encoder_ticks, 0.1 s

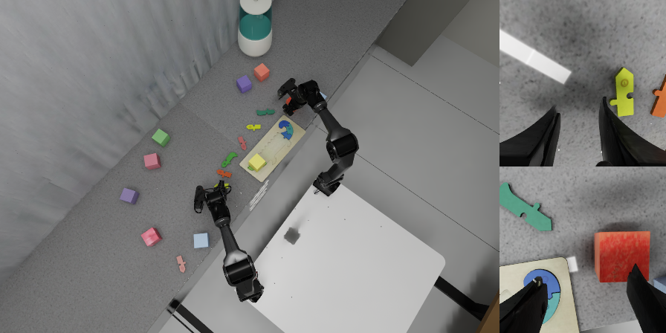R joints -26 94 -80 4 67 -15, 323 -449 87, 27 -8 -96, -17 -99 3, 72. L joints -31 103 -84 -1 67 -63, 323 76 53, 15 -10 -98, 48 -86 16, 35. Camera 80 183 1365, 17 -22 -96, -79 -61 0
1748,3122,1133,2088,2815,1883,72,1697,3215,1087,2033,2809,1327,35

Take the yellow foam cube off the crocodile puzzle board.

1807,3080,1181,2087,2809,1944,72,1754,3144,1160,2041,2801,1470,36
